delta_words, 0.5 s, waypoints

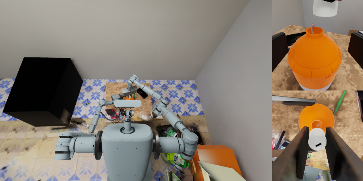R -41 1297 695, -2 100 9, 94 -1 34, 22. L -59 1360 692, 89 27 36, 38 -1 -93, 88. Camera 1491, 2 86 51, 100 -2 0

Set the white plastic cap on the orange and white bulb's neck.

R left 5 down 2 away 3 tipaway 0 close 6 L right 8 down 1 away 3 tipaway 1 tipright 4 close 6
